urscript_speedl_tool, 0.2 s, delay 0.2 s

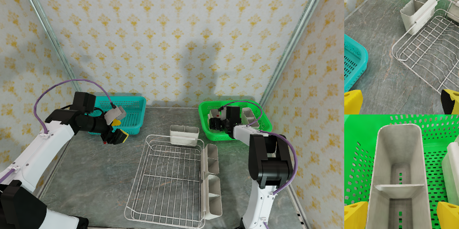R 256 718 631, -11 65 75, 99 12 4, 69. L -211 556 454, 59 70 40, 56 0 -83, 76. Camera 810, 0 72 70, 100 0 0

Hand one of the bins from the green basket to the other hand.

speedl(in_tool([0.001, 0.007, -0.001, 0.00, 0.00, 0.00]), a=5) # right
rq_move(68) # right
speedl(in_tool([0.000, 0.000, 0.000, 0.00, 0.00, 0.00]), a=5) # left
rq_move(44) # left
